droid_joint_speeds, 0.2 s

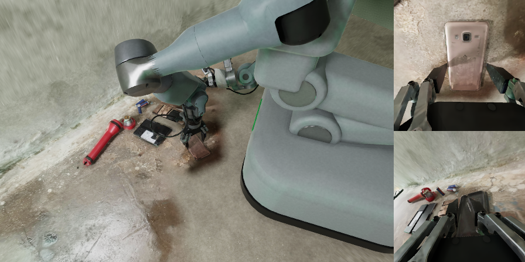R joints -78 63 -4 70 55 30 -7, 392 -184 68, 91 25 -33, 9 -89 -44, 22. L joints -1 -73 105 -88 -121 21 -37, 251 58 16, -3 -2 -100, -63 -77 3, 71. Camera 3 780 1019, 20 -61 -77, -95 -32 0

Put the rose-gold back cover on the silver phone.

[0.00, 0.00, 0.00, 0.00, 0.00, 0.00, 0.00, 0.78, 0.02, 0.02, -0.03, 0.00, 0.07, 0.03, 0.01, 0.17]
